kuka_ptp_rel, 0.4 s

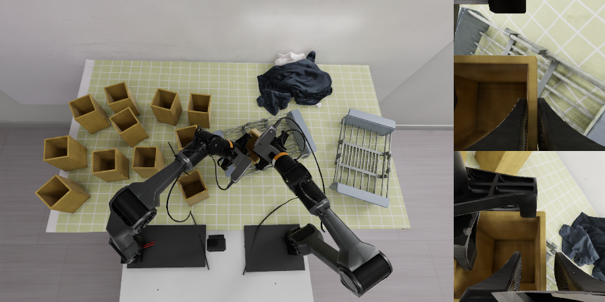R joints 28 65 -49 -16 26 -21, 317 -164 221, 74 24 -63, 63 -58 51, 31. L joints -43 109 -94 -30 52 107, 281 -116 171, 8 -60 -80, -62 59 -51, 6. Camera 3 0 982, 35 -5 -94, -4 -100 4

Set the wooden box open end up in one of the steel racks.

R: PTP_REL {A1 -0.11, A2 2.46, A3 -0.31, A4 -1.22, A5 -2.07, A6 1.30}
R: GRIP(30.1)
L: GRIP(0.0)
